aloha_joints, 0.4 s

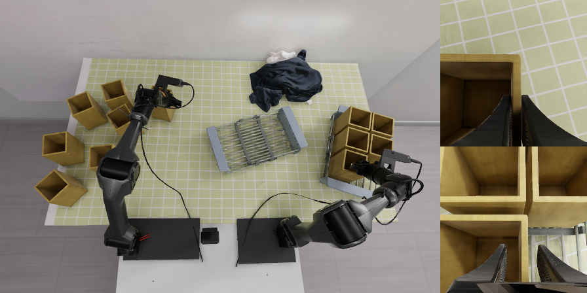R joints -67 88 -61 34 48 -65, 219 -583 146, 51 -18 -84, -35 -94 -1, 30. L joints -11 123 -108 -5 49 5, 532 156 123, 48 -14 -87, -29 -96 0, 6. Camera 3 0 982, 35 -5 -94, -4 -100 4
[-0.198, 2.138, -1.878, -0.095, 0.852, 0.082, 0.06, -1.163, 1.532, -1.064, 0.590, 0.841, -1.129, 0.30]

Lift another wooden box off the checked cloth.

[-0.198, 2.131, -1.927, -0.093, 0.907, 0.080, 0.00, -1.193, 1.490, -1.082, 0.569, 0.905, -1.118, 0.30]
